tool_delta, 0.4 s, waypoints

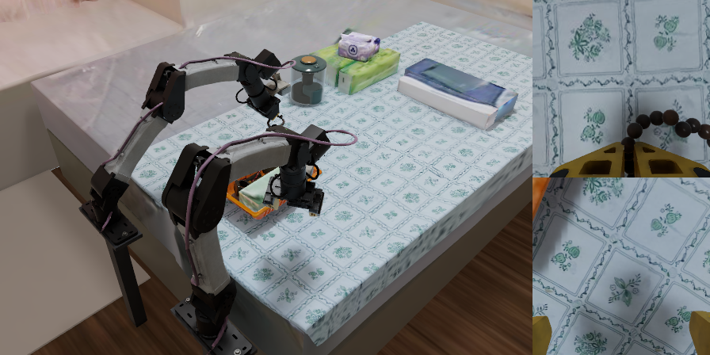R 63 805 857, 6 96 27, 97 1 -26, 79. L 13 845 1333, 36 88 31, 66 0 -75, 4. Camera 943, 0 64 77, 100 0 0

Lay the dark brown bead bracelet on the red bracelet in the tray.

R500500500500500500501 L484533424497504531496
